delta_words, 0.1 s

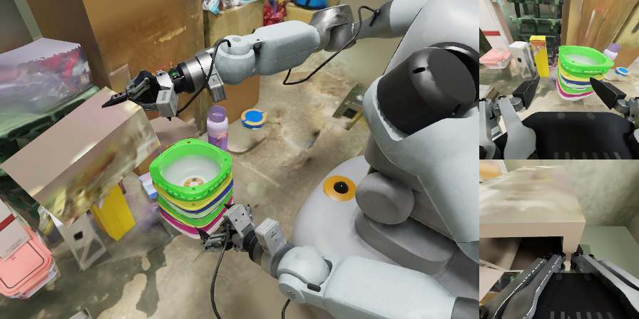R -279 459 550, -91 14 -40, -14 -99 -3, 9. L -72 728 464, -65 37 66, 71 -1 71, 91. Camera 1053, 0 74 67, 100 0 0

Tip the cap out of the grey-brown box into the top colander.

R right 1 down 16 away 2 tipnear 4 tipleft 2 close 9 L open 1
